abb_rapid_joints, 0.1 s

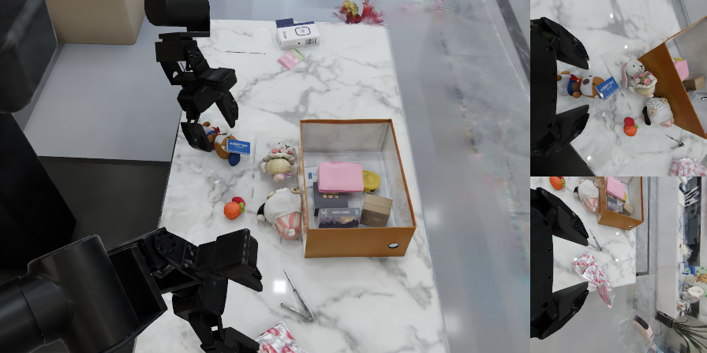R joints 17 -61 16 -129 -80 27 -47, 368 -281 187, 62 0 -78, 0 -100 0, 82. L joints -17 63 -73 -113 65 24 30, 247 206 37, 36 -21 -91, -50 -87 0, 82. Camera 385 -550 911, -3 60 -80, 100 5 0
T_ROB_R: MoveAbsJ [16.9,-61.1,16.4,-128.5,-79.6,27.1,-47.2], vmax, fine, tool0;
T_ROB_R: g_MoveTo 82.0;
T_ROB_L: MoveAbsJ [-17.0,63.2,-72.9,-113.0,65.1,24.3,29.6], vmax, fine, tool0;
T_ROB_L: g_MoveTo 82.0;

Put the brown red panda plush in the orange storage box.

T_ROB_R: g_MoveTo 82.4;
T_ROB_L: MoveAbsJ [-16.9,60.4,-73.4,-108.8,63.5,23.3,28.2], vmax, fine, tool0;
T_ROB_L: g_MoveTo 77.1;
